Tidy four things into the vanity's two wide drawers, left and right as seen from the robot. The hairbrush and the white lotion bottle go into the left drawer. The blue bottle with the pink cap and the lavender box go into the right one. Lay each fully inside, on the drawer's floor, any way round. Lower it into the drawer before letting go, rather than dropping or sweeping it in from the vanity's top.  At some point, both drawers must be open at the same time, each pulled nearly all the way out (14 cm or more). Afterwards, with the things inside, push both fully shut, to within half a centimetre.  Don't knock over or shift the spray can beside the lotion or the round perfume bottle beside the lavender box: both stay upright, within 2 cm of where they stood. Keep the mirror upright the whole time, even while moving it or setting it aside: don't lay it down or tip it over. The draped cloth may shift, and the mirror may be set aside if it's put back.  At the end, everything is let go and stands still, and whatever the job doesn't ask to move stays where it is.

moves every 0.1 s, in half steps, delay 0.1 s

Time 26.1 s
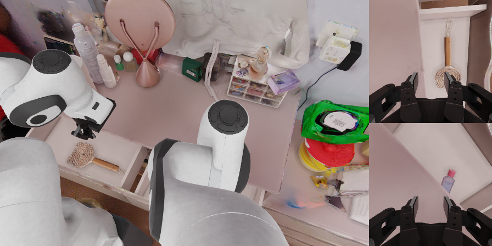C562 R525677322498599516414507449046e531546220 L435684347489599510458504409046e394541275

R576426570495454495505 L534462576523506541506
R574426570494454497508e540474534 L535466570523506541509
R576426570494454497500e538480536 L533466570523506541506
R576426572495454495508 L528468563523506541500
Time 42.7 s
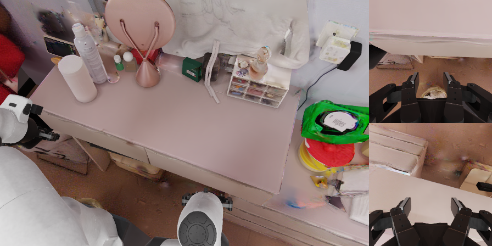C562 R522703294516590540402512513065e519583177 L391700345512594532595498469040e373587224

R496496499
R496496499
hold
hold
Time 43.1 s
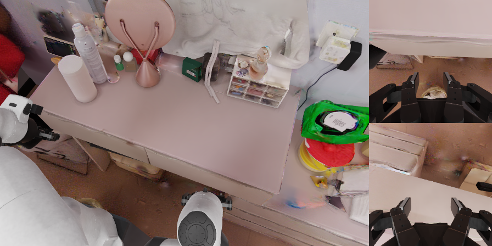C562 R521703294516590540401511513065e519583177 L391700345512594532595498469040e373587224

hold
hold
hold
hold
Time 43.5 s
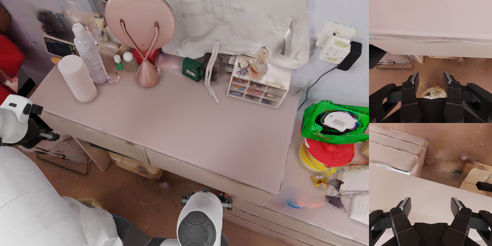C562 R522703294516590540401512513065e519583177 L391700345512594532595498469040e373587224

hold
hold
hold
hold
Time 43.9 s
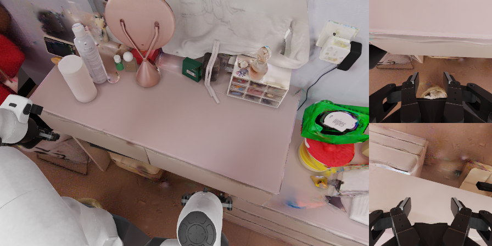C562 R522703294516590540401512513065e519583177 L391700345512594532595498469040e373587224

hold
hold
hold
hold
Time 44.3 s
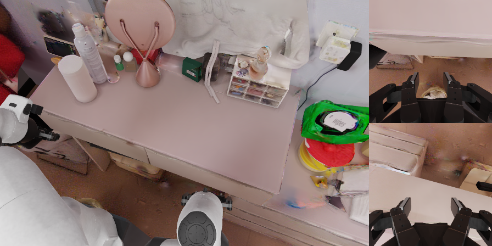C562 R522703294516590540401512513065e519583177 L391700344512594532595498469040e373587224

done
